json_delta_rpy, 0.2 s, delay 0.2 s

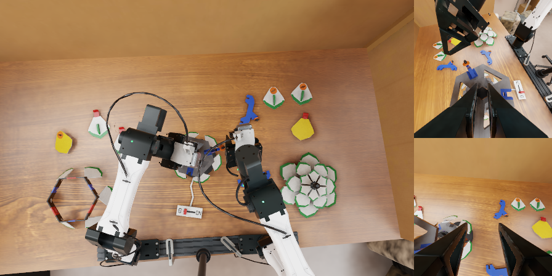R 376 -134 250, 73 12 -67, 13 -99 -4, 51. L 323 0 254, -20 -73 -66, -96 28 -2, 16. Camera 271 -28 1115, 12 -2 -99, -4 -100 1

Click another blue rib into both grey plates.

{"right": {"position": {"x": 23.6, "y": -16.2, "z": -35.5}, "rotation": {"roll": -2.4, "pitch": 5.6, "yaw": -6.1}, "grip": 0.58}, "left": {"position": {"x": -0.1, "y": 0.4, "z": 0.2}, "rotation": {"roll": 0.2, "pitch": 0.2, "yaw": 0.2}, "grip": 0.00}}
